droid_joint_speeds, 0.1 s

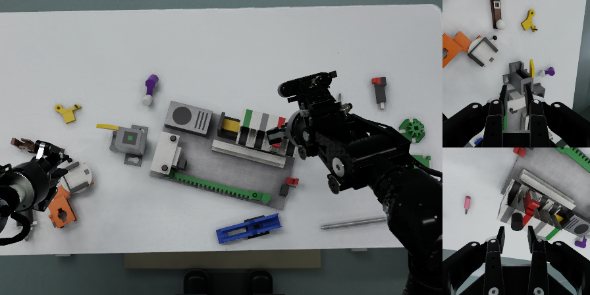R joints 118 -7 -53 73 -9 34 -15, 446 -123 189, 26 7 -96, -25 97 0, 37. L joints -123 67 62 -104 -31 2 24, 374 339 202, 43 -19 -88, 86 -19 46, 27. Camera 186 27 1243, 21 0 -98, -1 -100 0

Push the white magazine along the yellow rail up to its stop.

[-0.03, 0.00, 0.00, 0.00, 0.00, -0.03, 0.00, 0.58, 0.00, 0.00, 0.00, 0.00, 0.00, 0.00, 0.00, 0.68]
